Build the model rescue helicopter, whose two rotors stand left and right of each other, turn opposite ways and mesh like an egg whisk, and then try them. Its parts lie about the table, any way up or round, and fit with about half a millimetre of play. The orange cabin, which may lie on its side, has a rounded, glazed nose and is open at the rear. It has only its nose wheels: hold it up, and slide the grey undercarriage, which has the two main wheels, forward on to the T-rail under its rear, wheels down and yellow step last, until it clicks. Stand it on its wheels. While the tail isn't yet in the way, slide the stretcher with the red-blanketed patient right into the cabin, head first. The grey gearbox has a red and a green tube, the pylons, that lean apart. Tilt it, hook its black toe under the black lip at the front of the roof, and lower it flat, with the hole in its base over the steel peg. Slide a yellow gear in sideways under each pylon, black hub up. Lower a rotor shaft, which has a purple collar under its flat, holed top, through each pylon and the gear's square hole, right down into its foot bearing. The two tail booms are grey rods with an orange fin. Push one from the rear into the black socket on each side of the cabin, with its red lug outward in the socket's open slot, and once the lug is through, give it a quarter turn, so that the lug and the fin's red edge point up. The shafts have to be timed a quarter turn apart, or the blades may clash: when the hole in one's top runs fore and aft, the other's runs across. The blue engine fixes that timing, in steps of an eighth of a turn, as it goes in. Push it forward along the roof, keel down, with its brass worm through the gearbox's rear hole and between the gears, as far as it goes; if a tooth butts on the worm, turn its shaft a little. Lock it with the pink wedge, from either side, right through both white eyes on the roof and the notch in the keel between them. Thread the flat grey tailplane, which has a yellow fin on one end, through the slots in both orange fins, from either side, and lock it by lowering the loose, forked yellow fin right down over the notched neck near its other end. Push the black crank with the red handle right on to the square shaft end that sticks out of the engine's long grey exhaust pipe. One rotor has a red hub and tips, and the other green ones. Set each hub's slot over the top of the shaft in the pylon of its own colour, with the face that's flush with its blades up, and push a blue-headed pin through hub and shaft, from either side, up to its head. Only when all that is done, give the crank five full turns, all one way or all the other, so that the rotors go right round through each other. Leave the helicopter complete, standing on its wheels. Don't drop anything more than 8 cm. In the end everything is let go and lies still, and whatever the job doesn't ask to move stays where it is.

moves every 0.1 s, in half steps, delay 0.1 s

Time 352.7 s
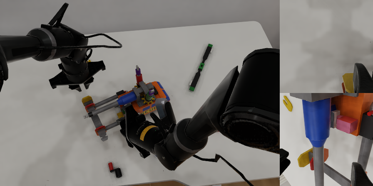C559 R490661321455572552529567432025 L458655350494599516591499541015

R593532500473514467505 L518562554530526487508
R575528496477510473500 L516552542523520488500
R572526483472510475500 L512548541527522491506
R577524474466510474500 L511548545531522491506
R561518476472506479500 L508540535525518493500
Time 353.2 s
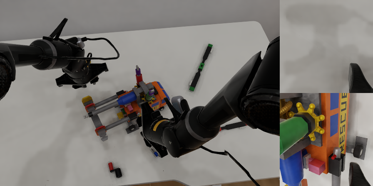C559 R504665320471585544531551420028 L461663359504595532595487527025

R560516464468506483507 L506538537529520495506
R563512452461506486507 L502540542534522498505
R561506436451506491507 L501538544539524496508
R539504452462504494500 L501528530530518499506
R532498447462502498500 L495526530534516504500
